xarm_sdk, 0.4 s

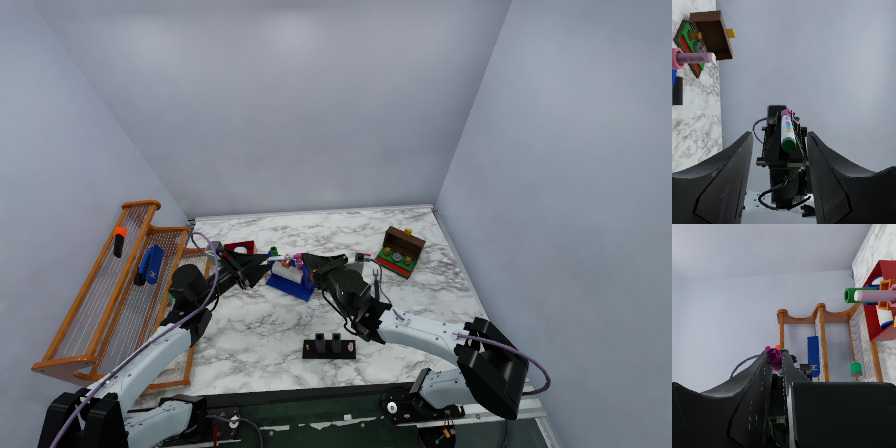R 322 -7 280, 91 40 0, 0 1 -100, 11. L 322 104 273, 68 -73 -1, 1 0 100, 43. Camera -111 -68 879, 67 -4 -74, -8 -100 -2
right.set_servo_cartesian([321.8, -7.4, 279.8, -90.1, 0.4, -66.1])
right.set_gripper_position(110)
left.set_servo_cartesian([321.9, 103.8, 273.1, 90.6, 0.6, 42.8])
left.set_gripper_position(430)

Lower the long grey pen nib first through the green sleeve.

right.set_servo_cartesian([321.7, -7.5, 280.1, -90.1, 0.4, -66.1])
right.set_gripper_position(0)
left.set_servo_cartesian([322.6, 103.1, 276.7, 89.9, 0.2, 43.0])
left.set_gripper_position(436)
